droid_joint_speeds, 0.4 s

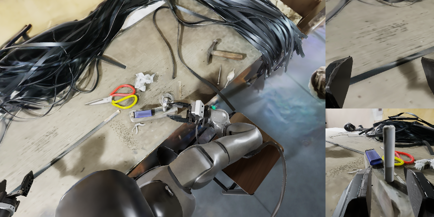R joints 15 -65 46 16 86 -74 57, 170 -227 73, 75 66 5, 66 -75 -1, 36. L joints -19 51 32 -24 6 81 -74, 290 276 116, 71 -33 -62, -36 -93 9, 80. Camera 49 -93 711, 22 -18 -96, -63 -77 0

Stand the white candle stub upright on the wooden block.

[0.23, -0.06, -0.17, -0.05, 0.33, -0.02, 0.40, 0.55, 0.00, 0.00, 0.00, 0.00, 0.00, 0.00, 0.00, 0.00]
